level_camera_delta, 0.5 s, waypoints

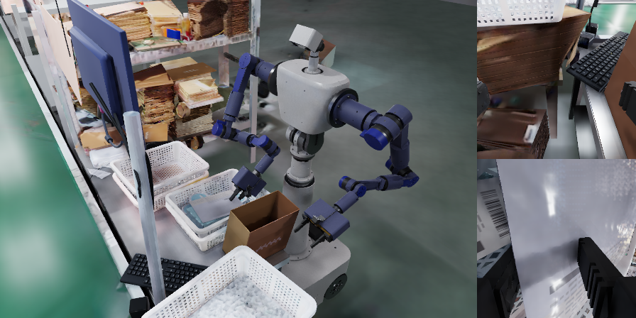R -18 1047 1207, -63 67 -38, -62 -74 -28, 30. L 243 961 902, -78 35 -51, -55 0 84, 82. Camera 1188, 0 56 83, 100 0 0

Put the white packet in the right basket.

R499472501499500499477 L499498502
